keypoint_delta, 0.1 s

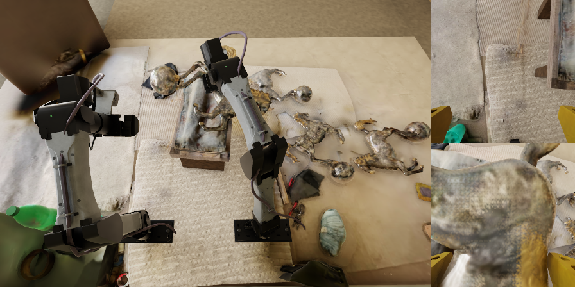R 27 601 569, 9 78 62, 98 -19 10, 82. L -311 573 364, 1 88 48, 100 0 -1, 94. Camera 1026, -1 88 47, 100 1 0

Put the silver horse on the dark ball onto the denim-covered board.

R471542512542505487461516487 L500500500504499500495500500
